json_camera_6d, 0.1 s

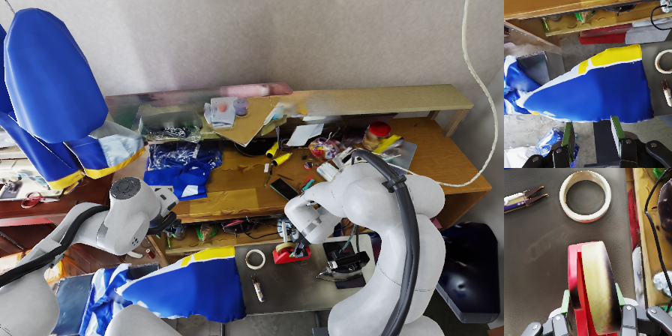R 174 367 1165, -40 66 64, -15 -73 66, 50. L -295 229 903, 1 53 85, 100 -6 3, 48. Camera 1079, -1 -67 -75
{"right": {"position": [0.174, 0.367, 1.165], "rotation": [-0.904, -0.167, -0.393, -0.152, -0.734, 0.662], "gripper": 0.050}, "left": {"position": [-0.295, 0.229, 0.903], "rotation": [-0.071, -0.843, 0.533, 0.997, -0.064, 0.031], "gripper": 0.048}}

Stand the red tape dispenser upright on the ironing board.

{"right": {"position": [0.172, 0.370, 1.170], "rotation": [-0.902, -0.171, -0.397, -0.151, -0.736, 0.659], "gripper": 0.010}, "left": {"position": [-0.295, 0.229, 0.903], "rotation": [-0.070, -0.843, 0.533, 0.998, -0.063, 0.032], "gripper": 0.048}}
